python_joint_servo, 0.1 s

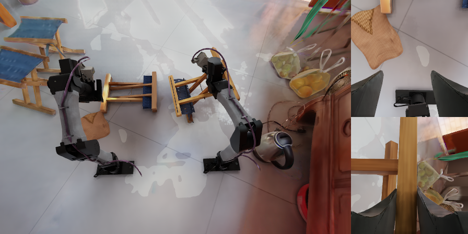R joints 15 89 82 -11 30 -52, 468 -294 323, 92 -26 -28, 11 -53 84, 26. L joints 11 86 110 -86 4 9, 280 357 305, 47 1 -88, 2 -100 0, 67. Camera -182 -21 990, 46 -3 -89, -3 -100 1
right.servo_j([0.266, 1.556, 1.424, -0.200, 0.517, -0.904])
right.gripper.move(0.026)
left.servo_j([0.196, 1.504, 1.920, -1.503, 0.078, 0.157])
left.gripper.move(0.067)

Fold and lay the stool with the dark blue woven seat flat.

right.servo_j([0.227, 1.646, 1.418, -0.166, 0.496, -0.696])
right.gripper.move(0.016)
left.gripper.move(0.068)
